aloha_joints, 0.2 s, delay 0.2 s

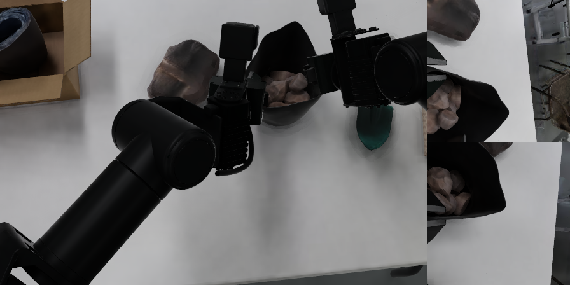R joints -82 -22 100 -50 -112 43 -17, 631 -144 122, 40 16 -90, 24 -97 -7, 9. L joints -53 8 -55 -65 76 40 42, 616 -28 127, 63 -19 -75, -20 -98 8, 12. Camera 217 37 1031, 31 -1 -95, -4 -100 0
[-0.918, 0.145, -0.967, -1.139, 1.321, 0.692, 0.741, 0.11, -1.430, -0.387, 1.745, -0.867, -1.951, 0.755, -0.291, 0.09]

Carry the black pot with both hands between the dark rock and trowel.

[-0.918, 0.145, -0.967, -1.137, 1.322, 0.693, 0.741, 0.26, -1.433, -0.384, 1.748, -0.867, -1.950, 0.757, -0.293, 0.26]
